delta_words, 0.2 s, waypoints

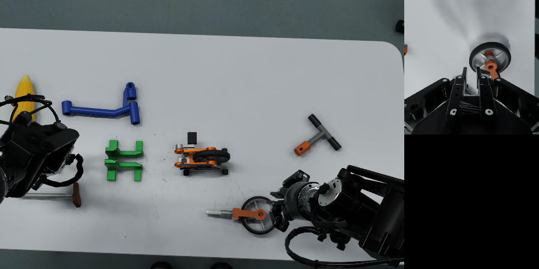R 161 975 153, -31 94 17, -46 1 -89, 18. L -350 989 235, -29 95 9, 48 6 88, 34. Camera 1044, 0 95 30, 100 0 0

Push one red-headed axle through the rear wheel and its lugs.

R right 0 tipaway 0 close 1 L right 5 down 1 near 2 tipaway 3 ccw 8 close 1
